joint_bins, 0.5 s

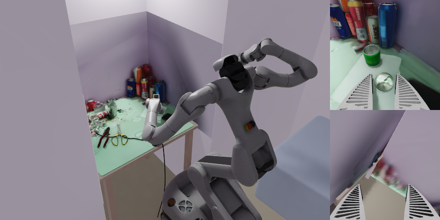R joints -124 -54 127 -161 125 -72 -20, 330 -323 369, 78 1 -62, 34 -84 42, 119. L joints 27 36 39 -110 -46 54 3, 592 -5 28, 56 -50 -66, -66 -75 1, 63. Camera -798 1073 1244, 64 -53 -56, -64 -77 0

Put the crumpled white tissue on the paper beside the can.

128 128 128 128 128 128 128 253 103 169 133 110 129 133 67 135
